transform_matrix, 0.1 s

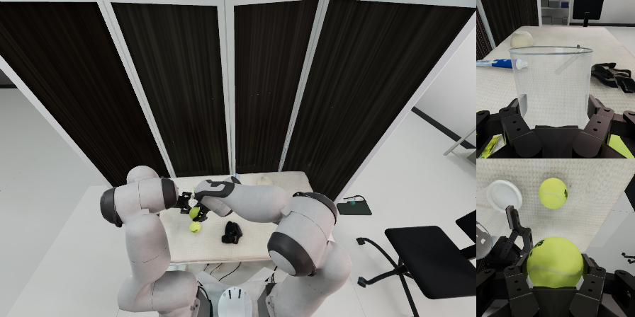R 353 196 210, -6 67 -74, -99 -10 -1, 60. L 470 219 114, 11 -91 -40, -99 -12 0, 71. Camera -122 -7 1097, 71 -3 -71, -3 -100 1
right matrix: 0.082 -0.995 -0.059 0.353 -0.738 -0.100 0.667 0.196 -0.670 -0.011 -0.742 0.210; gripper: 0.060
left matrix: 0.044 -0.993 0.110 0.470 -0.402 -0.118 -0.908 0.219 0.915 -0.005 -0.404 0.114; gripper: 0.071

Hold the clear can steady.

right matrix: 0.050 -0.998 -0.041 0.388 -0.747 -0.064 0.661 0.202 -0.663 -0.003 -0.749 0.211; gripper: 0.020
left matrix: 0.038 -0.998 0.052 0.479 -0.548 -0.064 -0.834 0.248 0.836 0.003 -0.549 0.115; gripper: 0.031
